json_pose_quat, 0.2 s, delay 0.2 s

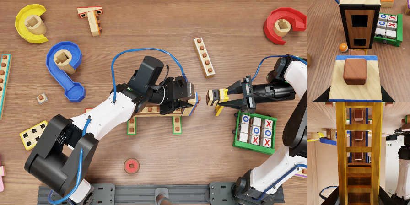R 278 -182 163, -1 94 -33, -100 -1 0, 31. L 279 -83 144, 0 -87 -50, -100 -1 1, 31. Camera 26 42 910, 31 -2 -95, -1 -100 2
{"right": {"position": [0.278, -0.182, 0.163], "rotation": [0.407, -0.578, 0.576, 0.411], "gripper": 0.031}, "left": {"position": [0.279, -0.083, 0.144], "rotation": [0.357, 0.616, -0.607, 0.352], "gripper": 0.031}}

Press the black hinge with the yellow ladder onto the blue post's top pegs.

{"right": {"position": [0.277, -0.179, 0.162], "rotation": [0.406, -0.578, 0.576, 0.412], "gripper": 0.000}, "left": {"position": [0.278, -0.077, 0.152], "rotation": [0.368, 0.609, -0.601, 0.363], "gripper": 0.000}}
